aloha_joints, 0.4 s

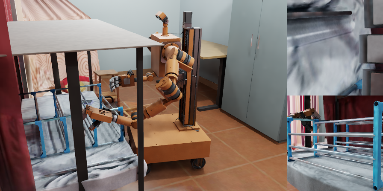R joints 54 -69 -85 -94 19 -27 90, 321 -323 216, -5 99 12, -59 -12 80, 114, tips -130 -31 147, -226 -161 109, -204 -194 105, -175 -219 94. L joints -120 -32 -23 75 95 -58 22, 650 584 193, 24 -3 -97, 70 70 15, 35, tips -135 61 127, -130 103 125, -106 129 125, -82 154 114. Torso joints 358. Base. Camera 591 2127 964, -17 -92 -34, -98 18 0
[-2.088, -0.556, -0.404, 1.307, 1.664, -1.006, 0.381, 0.29, -0.135, 0.061, 0.127, -0.130, 0.103, 0.125, -0.106, 0.129, 0.125, -0.082, 0.154, 0.114, 0.950, -1.202, -1.485, -1.638, 0.331, -0.479, 1.568, 1.00, -0.130, -0.031, 0.147, -0.226, -0.161, 0.109, -0.204, -0.194, 0.105, -0.175, -0.219, 0.094, 0.358, 0.000, 0.000, 0.000]

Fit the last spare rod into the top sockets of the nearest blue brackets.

[-2.090, -0.643, -0.436, 1.027, 1.669, -0.708, 0.083, 0.28, -0.135, 0.061, 0.127, -0.130, 0.103, 0.125, -0.106, 0.129, 0.125, -0.083, 0.154, 0.114, 0.950, -1.202, -1.485, -1.638, 0.331, -0.479, 1.568, 1.00, -0.131, -0.031, 0.146, -0.225, -0.161, 0.110, -0.203, -0.194, 0.105, -0.174, -0.219, 0.094, 0.358, 0.000, 0.000, 0.000]
